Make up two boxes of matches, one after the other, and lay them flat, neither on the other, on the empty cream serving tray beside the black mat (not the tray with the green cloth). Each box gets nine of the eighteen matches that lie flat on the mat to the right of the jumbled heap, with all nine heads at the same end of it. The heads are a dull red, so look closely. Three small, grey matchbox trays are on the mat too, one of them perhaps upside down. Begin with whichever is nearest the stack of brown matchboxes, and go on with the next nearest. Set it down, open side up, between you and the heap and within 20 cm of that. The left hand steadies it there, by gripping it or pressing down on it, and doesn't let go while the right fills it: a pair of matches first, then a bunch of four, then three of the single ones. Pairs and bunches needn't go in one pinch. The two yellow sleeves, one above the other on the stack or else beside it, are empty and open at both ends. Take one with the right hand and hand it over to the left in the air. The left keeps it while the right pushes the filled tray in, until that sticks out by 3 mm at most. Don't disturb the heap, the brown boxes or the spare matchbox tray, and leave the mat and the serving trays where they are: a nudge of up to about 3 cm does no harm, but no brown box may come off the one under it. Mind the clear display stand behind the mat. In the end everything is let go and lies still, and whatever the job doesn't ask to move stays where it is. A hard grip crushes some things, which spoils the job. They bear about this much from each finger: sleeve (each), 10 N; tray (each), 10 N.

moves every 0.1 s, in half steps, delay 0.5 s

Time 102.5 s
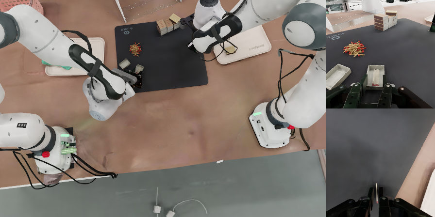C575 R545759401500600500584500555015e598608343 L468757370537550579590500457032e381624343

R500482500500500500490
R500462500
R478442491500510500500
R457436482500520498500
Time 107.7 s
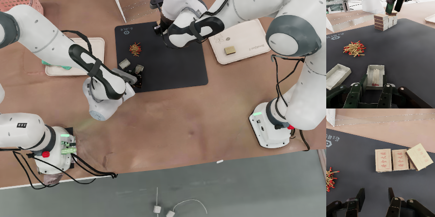C575 R504740418484596521588505546048e590613343 L468757370537550579590500457032e381624343

R490516514503494504500
R488508500
R494502501
R503500504
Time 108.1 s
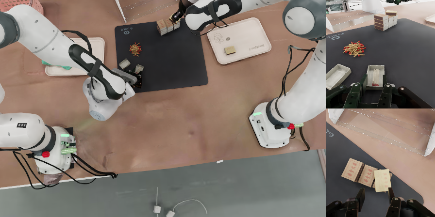C575 R519738436473594523564500577048e601611351 L468757370537550579590500457032e381624343

hold
hold
hold
R498514500500502500500
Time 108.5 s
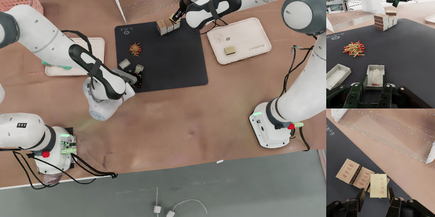C575 R518740439470593522560500580048e602614355 L468757370537550579590500457032e381624343

R500530500
R498538500
R498534502
R498518502
R498510502
R498504502500502500490
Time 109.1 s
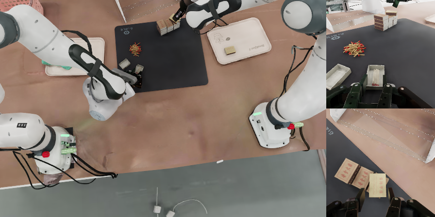C575 R519741439470593522560500580048e601614356 L468757370537550579590500457032e381624343

R500502502500502500490
R500502500500502500492
hold
hold
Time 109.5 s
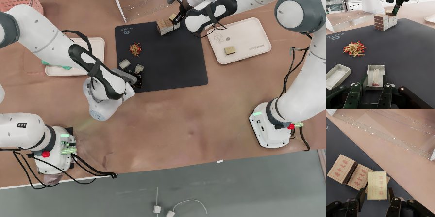C575 R519747439470593523560500580048e600617358 L468757370537550579590500457032e381624343

hold
R498486498500498500500 L500500500
R495470497 L500498500
R474462466500476500500 L500496500498500500518
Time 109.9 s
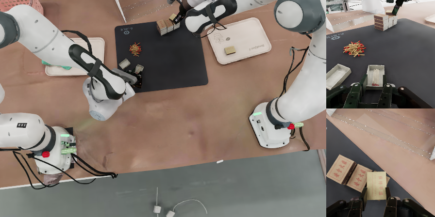C575 R519748439470593523561500579038e599617359 L468757370537550579590500457032e381624343

R457466434498454500500 L500492500498500500518
R434486405498436500500 L495486493500500500516
R429496398498426500500 L490478485502500500506
R420502391498424500500 L485464468
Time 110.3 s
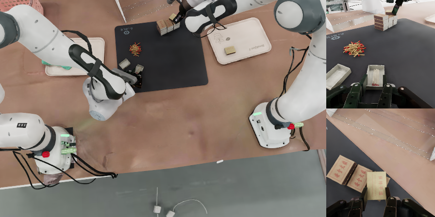C575 R518746439470593523561500579037e600617358 L468757370537550579590500457032e381624342

R419500395496424503500 L480450463
R421500399498424500500 L477440459
R421500395498424500500 L476440461
R421500395498424500500 L476438463e466446437
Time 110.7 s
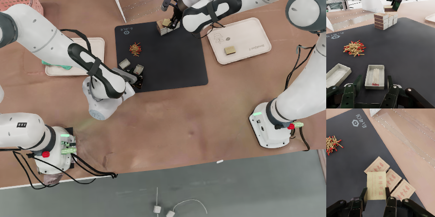C575 R510741427465593514534499594037e603614357 L468757370537551578590500457050e381623342

R421500395498424500500 L476438461502502500500e459448432
R421500399498424498500 L479452471
R421500399498424498500 L483466480
R434502413498444498500 L494480491
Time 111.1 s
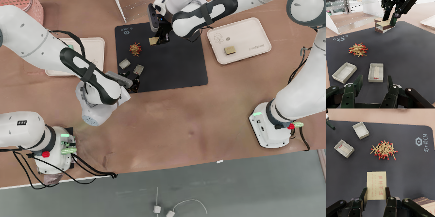C575 R491742401464593490470499595037e602619362 L464748362537551578590500457050e378613332

R447506431500462500500 L496492499e479506509
R473506458500482500500 L494498503e481512523
R484502474 L496498503
R497500496 L496496503
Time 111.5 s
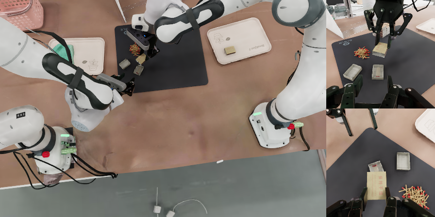C575 R475742378476593471423499564037e594628366 L460738355538551577590499456050e372604321

L500496500
hold
hold
hold
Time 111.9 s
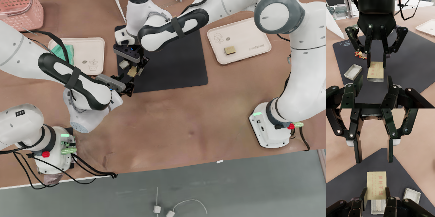C575 R466744365484593466410500544037e585635365 L460737354538551577590499457050e370604320

hold
hold
hold
hold
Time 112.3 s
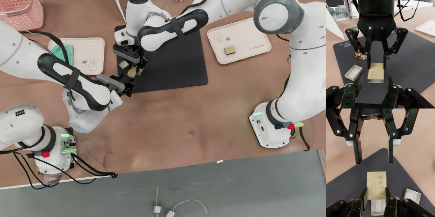C575 R465744365484593466410500544037e585636365 L460736354538550578590500456050e370604320

hold
L506512515
L513524530502502500500
L517526532
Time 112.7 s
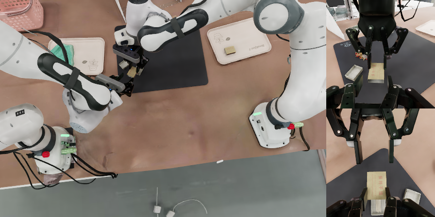C575 R465744365484593466410500544037e585636365 L460736354538550578590500456050e370604321

L514520524e499530545
L508508513500502500494e490520528
L505504507500500500494
L502500502500500500495
L504498499
hold
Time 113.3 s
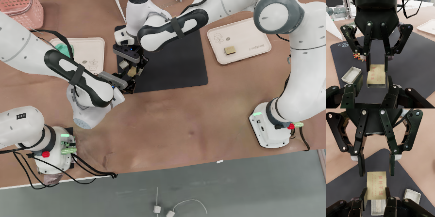C575 R465744364484593466410501544037e585636365 L462740359538549578590500456050e372607326

hold
hold
hold
hold
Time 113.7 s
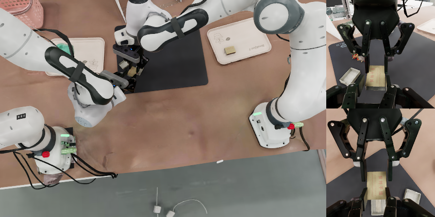C575 R465744364484593466410501544037e585636365 L463741360539549578589500455044e371610330

hold
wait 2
L502500500500500500495
L502500500500500500495
L502500500500500500494
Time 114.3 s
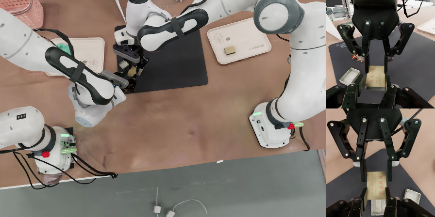C575 R465744364484593466410501544037e585636365 L463741360539549578590500455044e371610329

hold
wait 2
R500498500500500500511 Le494508511
R500498500500500500511 Le492508511
R503496508500500500508 L499508496
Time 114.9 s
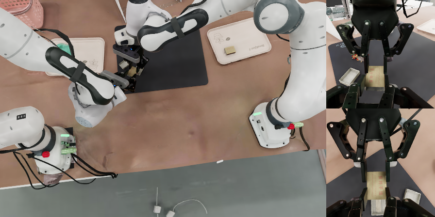C575 R465744364484593466410501544037e585636365 L463741360539549578590500455038e371610329

R509494517 L497516492
R515498530504500499500 L491534481
R518502538506500497500 L488546476
R517526534511500494500 L491550479
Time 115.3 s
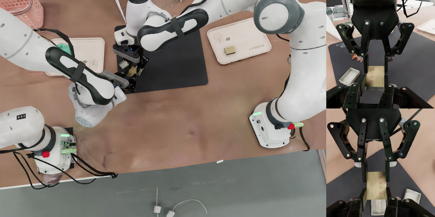C575 R465743364484593466410501544044e585636365 L463741360539550578590500456037e371610330

R515542530515500494500 L496546488
R507540519515500494500 L500532498
R502528512512500496500 L500522500
R500512510 L502514502
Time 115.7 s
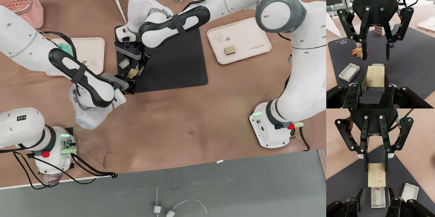C575 R467743369484593467410500544048e586635365 L462746358539550578590500455037e373614334

R499504508 L502514500
L502508500
hold
hold
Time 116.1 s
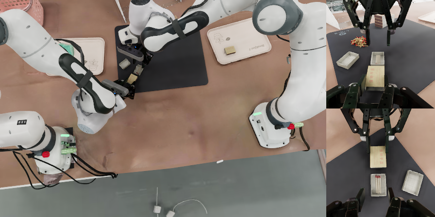C575 R470749374488596475410500544048e585635365 L460754356538550578590500456037e377621341

hold
L500502498
L500504498
L500504498
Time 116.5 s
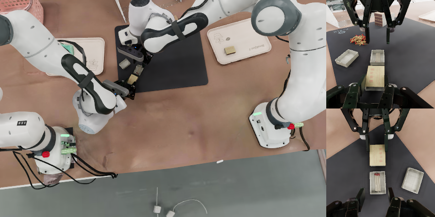C575 R471750375489597477410500544048e584636364 L461756356539549578590500455037e378623342

hold
hold
hold
hold
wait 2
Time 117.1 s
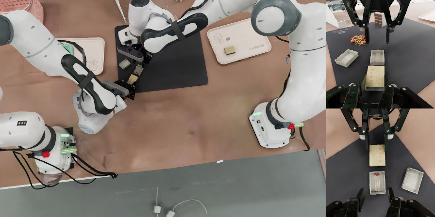C575 R470750375489597477410500544048e584636364 L461756356539549578589500455037e378623343

hold
R500520498
R500538498500498500500
R498546498
R496534501
R498516502
R500508500
R500504500500498500484
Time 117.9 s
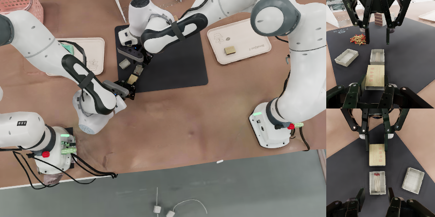C575 R471752375489597477410500544048e583637364 L460756356539549578590500455037e378624343

R500502500500498500484
R500500500500500500488
hold
R499492496511500494500
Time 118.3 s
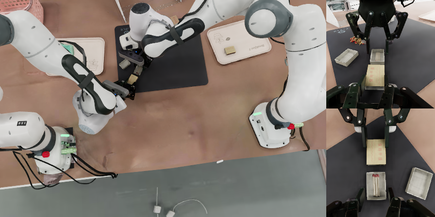C575 R470759374489597477410500543048e581640365 L460757356539549578590500455037e378624343

R497484492524502488500
R494482487532502483500
R494486487532502483500
R500498500520500489500
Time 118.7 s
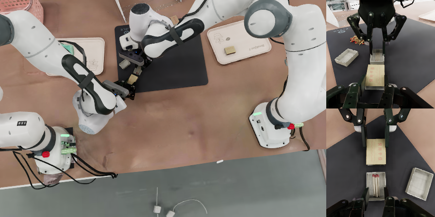C575 R470759374489597477410500543032e581640364 L460757355539549578590500455037e378624343

R500500502513500494500
R503498504
R502496502
hold
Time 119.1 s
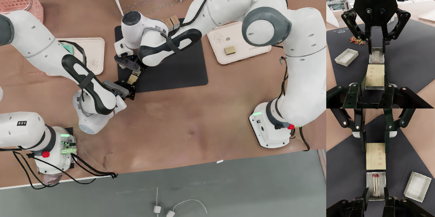C575 R469757373495599491410500543032e577637358 L460757355539549578590500455037e378624343

R504498501
hold
hold
hold
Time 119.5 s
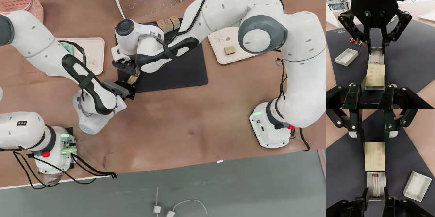C575 R469756372501600502410500543032e574636353 L460757355539549578590500455037e378624343

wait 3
R497502496498502502500
R497502492
R497502492
R497500492
R495498497
R497498496
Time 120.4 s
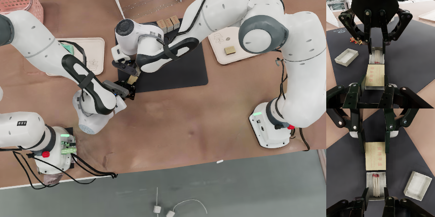C575 R469756372501600502410500544032e574635353 L460757355539550578590500455037e378624343

R498498498498502502500
R498500498494502503500
R497502496489500506500
R495502497487500506500
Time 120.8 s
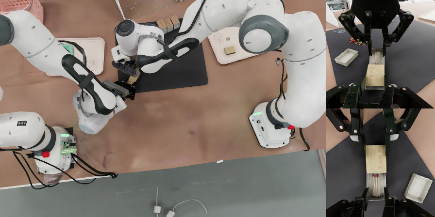C575 R469756371501600501410500544032e574635353 L460757355539550578590500455037e378624343

R495504495485500508500
R495504495483500509500
R494508491481500511500
R495510493481500511500
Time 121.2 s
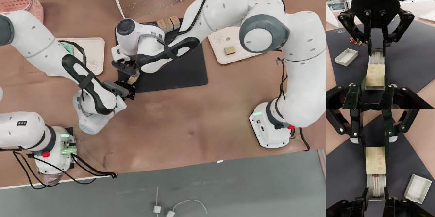C575 R468756370499600498411500545032e574635354 L461757355539550578589500455037e378624343

R492510487487498508500
R490508485491498506500
R489506483492500503500
R490504485494500503500
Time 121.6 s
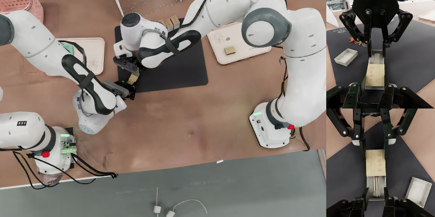C575 R468756369494599487411500545032e577637358 L461757355539550578589500455037e378624343

R493504495
R495502497
hold
hold
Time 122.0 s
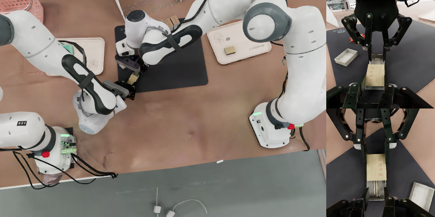C575 R467758367489597479411500545032e579639362 L461757355539550578589500455037e378624343

hold
hold
hold
hold
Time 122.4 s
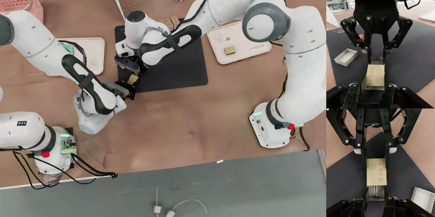C575 R466758366489597477411500545032e579640362 L461757355539550578589500455037e378624343

hold
R498500502500500500510
R500500502500500500510
R509502517515500492507
R519504531530500485500
R515500530532502485500
R511498520522502488500
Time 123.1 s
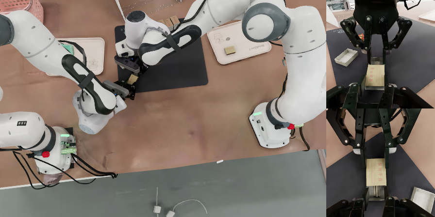C575 R466759366488597477411500545032e578640362 L461757355539550578590500455037e378624343

R509502519511500492476
R504500510504500497476
R497498492500500500480
R496500486500500500490
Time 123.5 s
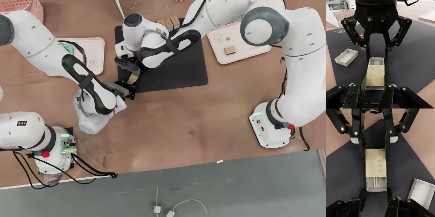C575 R468759370494599489411500545042e576638359 L460757355539549578590500455037e378624343

R491500479
R486500474
R486500474
R489500480
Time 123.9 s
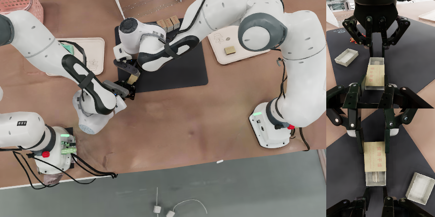C575 R469759372499600497410500545023e574637355 L460757355539549578590500455037e378624343

R494500489
R495498493
R497500496
hold
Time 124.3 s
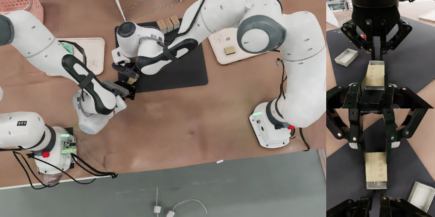C575 R467759367498600497410500544017e573637354 L460757355539549578590500455037e378624343

hold
hold
R500498502496502503530
R501498504492500503530
